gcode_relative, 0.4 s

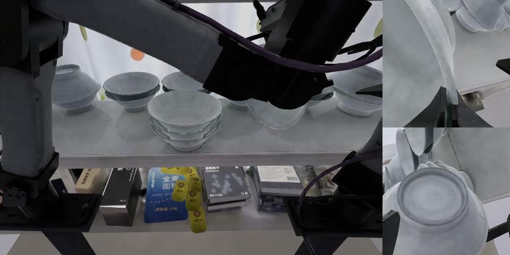R 205 -371 241, 75 46 -48, -33 -37 -87, 87. L 147 -222 246, 88 -45 -14, -31 -78 54, 3. Camera -241 -10 408, 81 3 -59, 3 -100 -1

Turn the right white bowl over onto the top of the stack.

T2 G91 G1 X-6.0 Y18.9 Z11.2 A15.3 B-0.8 C-5.1 S0.0
